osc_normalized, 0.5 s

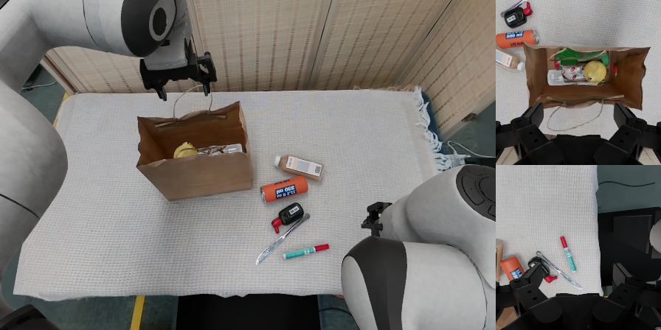R 329 -265 317, -1 0 -100, -100 4 1, 85. L 630 133 413, 0 0 -100, -19 98 0, 84. Camera 224 -29 908, 43 3 -90, 5 -100 -1

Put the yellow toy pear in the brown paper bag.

done
